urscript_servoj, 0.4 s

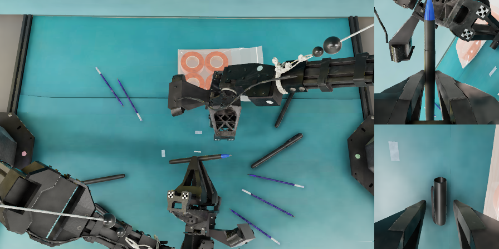R joints -14 21 16 1 51 -16, 102 -70 12, 1 2 -100, 100 1 1, 26. L joints -27 55 -19 80 110 -66, -32 -15 104, 99 -9 8, 3 -47 -88, 9. Camera -167 7 801, 30 0 -95, 1 -100 0
servoj([-0.2404, 0.3736, 0.2838, 0.0120, 0.8941, -0.2767]) # right
rq_move(147) # right
servoj([-0.4665, 0.9650, -0.3246, 1.3994, 1.9169, -1.1443]) # left
rq_move(219) # left

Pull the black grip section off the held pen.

servoj([-0.1890, 0.3228, 0.1159, -0.0065, 1.1931, -0.2179]) # right
rq_move(145) # right
rq_move(255) # left
